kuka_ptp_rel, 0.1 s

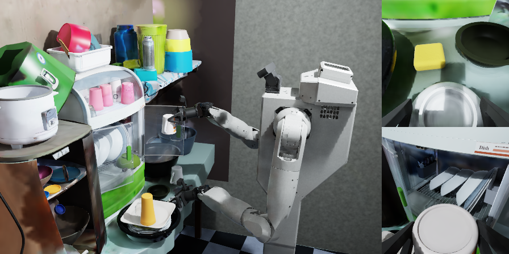R joints -28 -34 25 122 -56 -45 -24, 638 -93 507, 89 42 -17, 43 -90 1, 66. L joints 4 14 -39 -92 26 18 -32, 588 -2 60, 90 -12 -43, -13 -99 0, 73. Torso joints -166. Base. Head -7 36. Camera 8 1618 1116, 27 -90 -34, -96 -28 0

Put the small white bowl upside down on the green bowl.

R: PTP_REL {A1 -2.25, A2 0.44, A3 1.55, A4 -0.37, A5 -2.08, A6 0.87, A7 -1.22}
R: GRIP(50.2)
L: GRIP(73.0)
